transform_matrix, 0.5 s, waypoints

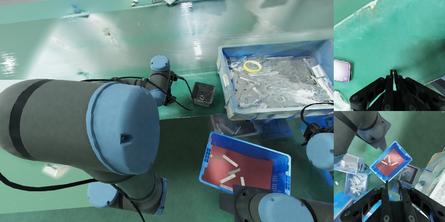R 229 -426 168, -1 1 -100, 83 55 0, 29. L 449 151 14, 0 0 -100, -26 -96 0, 6. Camera 27 32 775, 44 12 -89, 13 -99 -7
right matrix: -0.553 0.833 -0.006 0.229 0.833 0.553 0.007 -0.426 0.009 -0.001 -1.000 0.168; gripper: 0.029
left matrix: 0.965 -0.264 0.001 0.449 -0.264 -0.965 -0.003 0.151 0.002 0.003 -1.000 0.014; gripper: 0.006

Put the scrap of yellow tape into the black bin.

right gripper: 0.028
left matrix: 0.982 -0.190 -0.001 0.462 -0.190 -0.982 0.001 0.112 -0.001 -0.001 -1.000 0.102; gripper: 0.000
